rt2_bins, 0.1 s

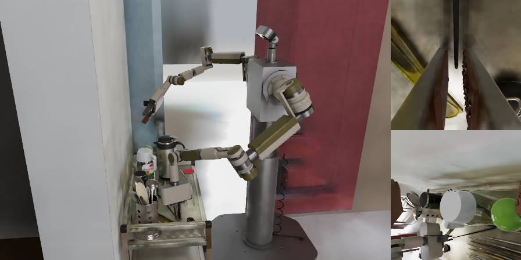R 652 -156 397, 51 65 -57, 10 -70 -71, 84. L 494 264 19, -7 17 -98, -93 -36 0, 10. Camera 552 1717 1000, -9 -93 -34, -100 10 0

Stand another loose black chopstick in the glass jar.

0 128 128 128 128 128 128 0 128 128 127 128 128 128 237
